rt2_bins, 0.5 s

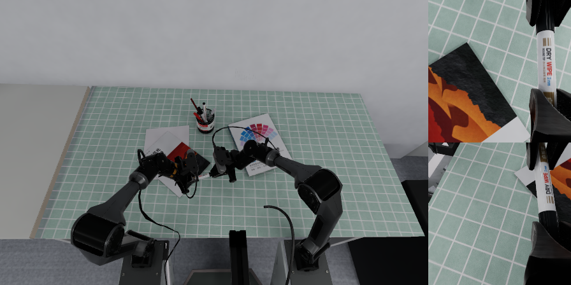R 260 41 123, -20 64 -74, 95 30 0, 16. L 234 126 124, 12 -47 -87, -96 -29 2, 14. Camera -101 33 949, 52 1 -86, 2 -100 0

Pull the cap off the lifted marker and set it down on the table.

0 132 117 128 128 128 127 255 128 128 128 126 128 131 255
